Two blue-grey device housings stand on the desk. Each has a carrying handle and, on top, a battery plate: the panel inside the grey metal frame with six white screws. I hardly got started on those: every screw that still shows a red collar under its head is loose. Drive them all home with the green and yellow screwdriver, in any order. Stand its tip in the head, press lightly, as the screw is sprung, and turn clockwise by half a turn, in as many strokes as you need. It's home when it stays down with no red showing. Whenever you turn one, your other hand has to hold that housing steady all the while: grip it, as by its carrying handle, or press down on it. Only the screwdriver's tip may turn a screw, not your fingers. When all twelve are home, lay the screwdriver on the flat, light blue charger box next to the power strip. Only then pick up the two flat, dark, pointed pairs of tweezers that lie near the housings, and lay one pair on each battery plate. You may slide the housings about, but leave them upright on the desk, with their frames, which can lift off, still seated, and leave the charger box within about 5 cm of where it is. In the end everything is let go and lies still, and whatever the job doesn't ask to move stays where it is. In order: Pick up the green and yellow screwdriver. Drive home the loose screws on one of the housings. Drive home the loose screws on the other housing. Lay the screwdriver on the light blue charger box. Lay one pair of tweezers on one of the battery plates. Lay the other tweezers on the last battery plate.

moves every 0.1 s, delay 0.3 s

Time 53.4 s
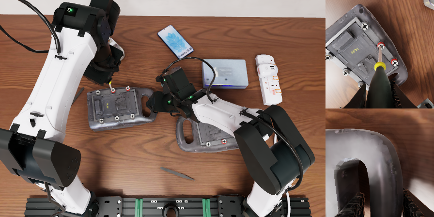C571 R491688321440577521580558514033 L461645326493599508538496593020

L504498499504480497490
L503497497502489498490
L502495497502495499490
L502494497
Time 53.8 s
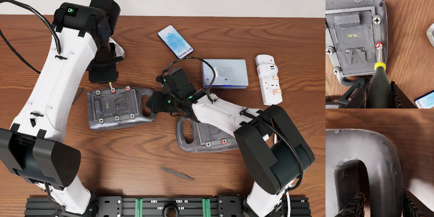C571 R491688321440577521580558514033 L461646327493599509488491599020

L502494497
L502494497
L502494497
L501494497
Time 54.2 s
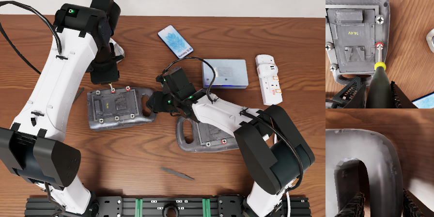C571 R491688321440577521580558514033 L461646327494599508481491598020

L500495498
L500496499
hold
hold
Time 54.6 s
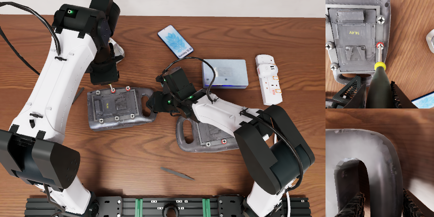C571 R491688321440577521580558514033 L461645326494599509480490598020

hold
L500502501
L500503501
L500505501498500501490
L500506501
L500508502497500501490
